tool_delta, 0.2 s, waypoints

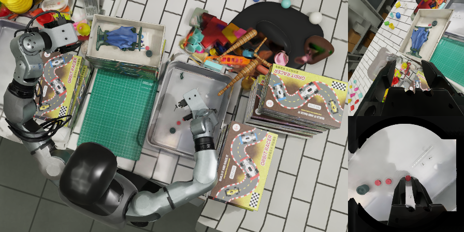R 80 1241 189, -17 94 30, 89 1 46, 12. L -278 980 373, 52 72 46, 27 37 -89, 54. Camera 1256, 0 99 14, 100 0 0

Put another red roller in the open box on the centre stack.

R519498469498502502488 L500500500500500500501
